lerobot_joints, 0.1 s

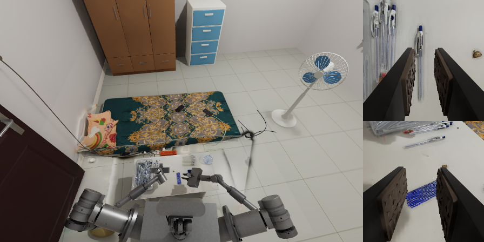R joints 112 -91 -126 -70 75 32 -59, 368 -21 138, 24 74 -62, 95 -31 0, 25. L joints 73 116 -59 -73 15 69 -56, 436 180 102, 39 2 -92, 6 -100 1, 17. Camera -87 4 1498, 62 1 -79, 3 -100 1
{"right_j1.pos": 112.4, "right_j2.pos": -90.5, "right_j3.pos": -125.5, "right_j4.pos": -70.2, "right_j5.pos": 74.7, "right_j6.pos": 32.3, "right_j7.pos": -59.0, "right_grip.pos": 31, "left_j1.pos": 72.9, "left_j2.pos": 115.8, "left_j3.pos": -58.9, "left_j4.pos": -72.8, "left_j5.pos": 15.2, "left_j6.pos": 68.7, "left_j7.pos": -56.4, "left_grip.pos": 21}

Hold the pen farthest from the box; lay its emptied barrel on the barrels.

{"right_j1.pos": 112.4, "right_j2.pos": -90.5, "right_j3.pos": -125.5, "right_j4.pos": -70.2, "right_j5.pos": 74.7, "right_j6.pos": 32.3, "right_j7.pos": -59.0, "right_grip.pos": 31, "left_j1.pos": 71.5, "left_j2.pos": 116.0, "left_j3.pos": -59.7, "left_j4.pos": -71.8, "left_j5.pos": 13.3, "left_j6.pos": 69.6, "left_j7.pos": -55.4, "left_grip.pos": 20}
